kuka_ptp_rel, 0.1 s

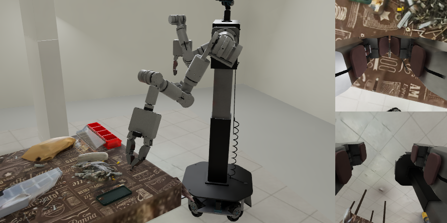R joints 154 -107 -62 -99 120 -143 -143, 353 -442 203, 0 2 -100, -100 3 0, 101. L joints -117 -91 48 -106 26 100 -11, 399 850 46, 20 37 -91, 88 -48 0, 16. Torso joints 338. Base. Head 53 44. Camera -57 2255 864, 18 -92 -34, -98 -19 0

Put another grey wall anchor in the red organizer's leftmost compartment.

L: PTP_REL {A1 -1.21, A2 -0.34, A3 -0.57, A4 0.06, A5 0.85, A6 -0.11, A7 0.70}
L: GRIP(15.5)
